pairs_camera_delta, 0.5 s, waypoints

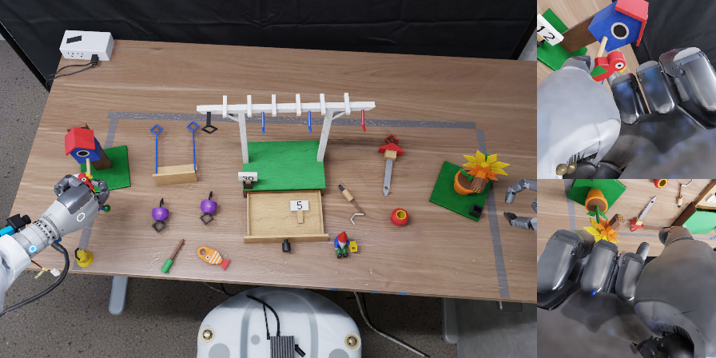R 468 56 919, -51 24 83, -35 82 -45, 21, tips -45 -151 233, -41 -177 233, -20 -146 137, 1 -146 132, 19 -154 122. L -415 16 1067, -30 -56 77, 90 -43 4, 22, tips -33 154 231, -33 187 233, -8 146 136, 12 148 131, 31 153 121. Camera 1133, 0 -43 -90

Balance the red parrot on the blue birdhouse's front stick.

R: position x=+0 y=+0 z=+0 rotation rx=+0.1 ry=+0.0 rz=+0.0 grip=+1 thumb thumb_x=+0 thumb_y=-1 thumb_z=+0 index index_x=+0 index_y=+1 index_z=+0 | L: position x=+0 y=-16 z=-19 rotation rx=+13.5 ry=-7.9 rz=+15.0 grip=-22 thumb thumb_x=+0 thumb_y=+0 thumb_z=+0 middle middle_x=+0 middle_y=+0 middle_z=+0 ring ring_x=+0 ring_y=+0 ring_z=+0
